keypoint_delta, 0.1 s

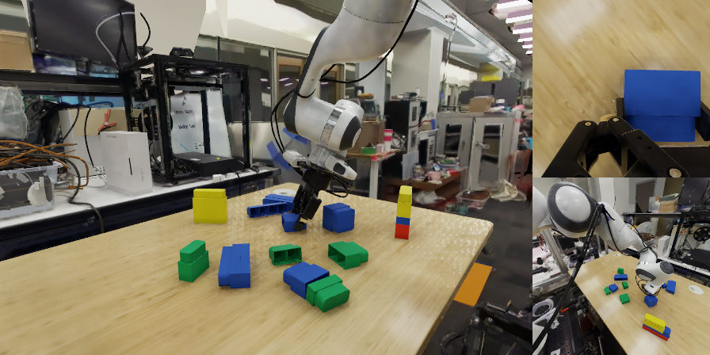R 77 301 786, -42 91 -4, -11 0 99, 63. Camera 316, 0 21 98, 100 1 0

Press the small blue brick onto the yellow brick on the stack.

R501500501495499538504500459
